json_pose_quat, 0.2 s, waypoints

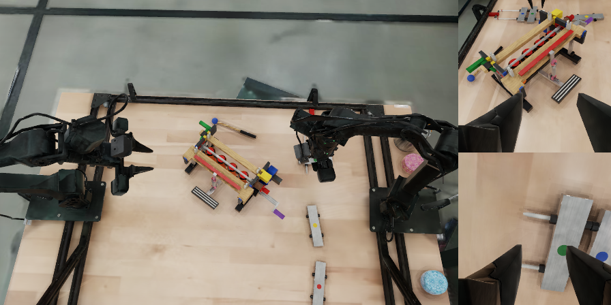R 143 -243 55, 1 -2 -100, 98 18 0, 33. L 47 229 244, 16 -79 -59, -99 -14 -8, 42. Camera -305 29 1070, 42 0 -91, 3 -100 2
{"right": {"position": [0.143, -0.243, 0.055], "rotation": [0.008, 0.641, 0.767, -0.006], "gripper": 0.033}, "left": {"position": [0.047, 0.229, 0.244], "rotation": [0.270, 0.659, -0.598, 0.366], "gripper": 0.042}}

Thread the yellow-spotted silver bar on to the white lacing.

{"right": {"position": [0.096, -0.228, 0.059], "rotation": [0.037, 0.512, 0.858, -0.012], "gripper": 0.031}, "left": {"rotation": [0.271, 0.659, -0.599, 0.366]}}
